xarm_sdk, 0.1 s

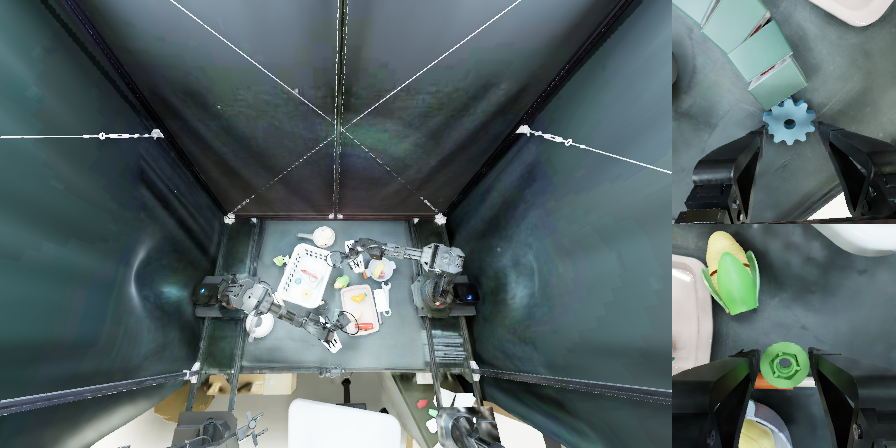R 132 -69 103, -6 15 -99, 96 27 -2, 33. L -182 45 23, 1 -5 -100, -79 -61 3, 47. Camera -231 25 1269, 44 -2 -90, -1 -100 2
right.set_servo_cartesian([132.2, -69.5, 103.0, -179.0, -9.2, 105.8])
right.set_gripper_position(464)
left.set_servo_cartesian([-181.6, 44.7, 23.4, 178.5, -2.7, -52.2])
left.set_gripper_position(655)

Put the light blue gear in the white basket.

right.set_servo_cartesian([135.5, -39.6, 126.8, -180.6, -9.4, 110.3])
right.set_gripper_position(0)
left.set_servo_cartesian([-178.8, 48.4, 12.4, 179.8, -1.9, -52.3])
left.set_gripper_position(9)
